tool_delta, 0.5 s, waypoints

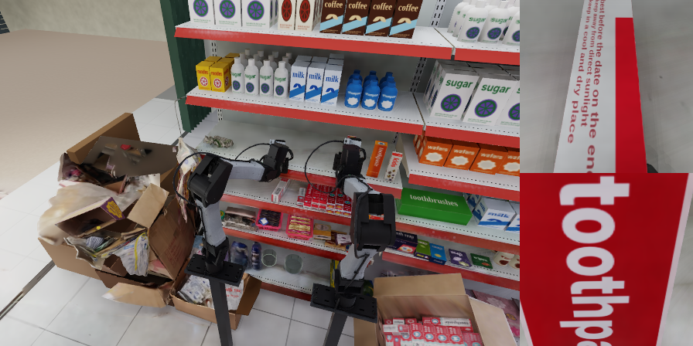R 350 623 953, 29 18 94, 96 -1 -29, 30. L 74 691 1024, 14 36 92, 99 0 -15, 28. Camera 914, 0 60 80, 100 0 0

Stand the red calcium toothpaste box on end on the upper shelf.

R486496507503499500497 L500503501498501502483
